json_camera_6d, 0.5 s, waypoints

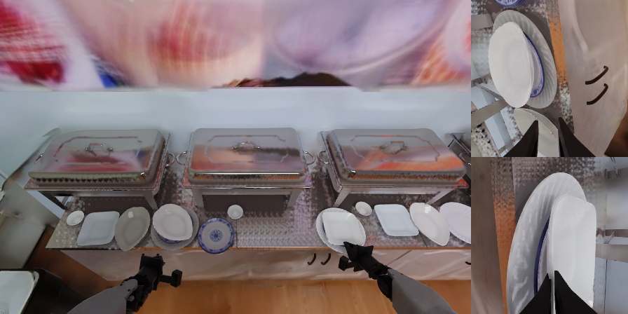R 453 355 946, -27 -28 92, 3 -96 -28, 3. L -273 369 831, 3 -2 100, -17 99 3, 18. Base. Camera 980, 0 -66 -75
{"right": {"position": [0.453, 0.355, 0.946], "rotation": [-0.961, 0.054, -0.270, 0.025, -0.959, -0.283], "gripper": 0.003}, "left": {"position": [-0.273, 0.369, 0.831], "rotation": [0.986, 0.167, -0.029, -0.166, 0.986, 0.027], "gripper": 0.018}, "base": [0.000, 0.000, 0.000]}

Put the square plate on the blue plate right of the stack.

{"right": {"position": [0.455, 0.357, 0.949], "rotation": [-0.961, 0.054, -0.270, 0.025, -0.959, -0.283], "gripper": 0.014}, "left": {"position": [-0.273, 0.368, 0.831], "rotation": [0.985, 0.172, -0.028, -0.171, 0.985, 0.024], "gripper": 0.019}, "base": [0.000, 0.000, 0.000]}
